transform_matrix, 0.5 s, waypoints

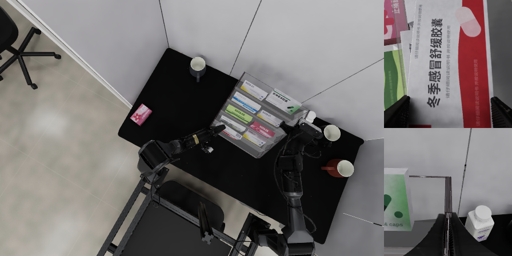R 477 -159 313, 90 -8 -42, -9 -100 0, 2. L 350 103 104, 79 -60 -14, 0 22 -98, 64. Camera 136 145 1065, 15 8 -98, 47 -88 0
right matrix: 0.417 -0.092 0.904 0.477 -0.041 -0.996 -0.082 -0.159 0.908 -0.002 -0.419 0.313; gripper: 0.002
left matrix: -0.615 -0.002 0.788 0.350 -0.769 0.220 -0.600 0.103 -0.172 -0.975 -0.137 0.104; gripper: 0.064

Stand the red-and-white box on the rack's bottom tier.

right matrix: 0.417 -0.092 0.904 0.477 -0.040 -0.996 -0.082 -0.159 0.908 -0.002 -0.419 0.313; gripper: 0.000
left matrix: -0.626 -0.063 0.777 0.352 -0.767 0.230 -0.599 0.100 -0.141 -0.971 -0.192 0.076; gripper: 0.058
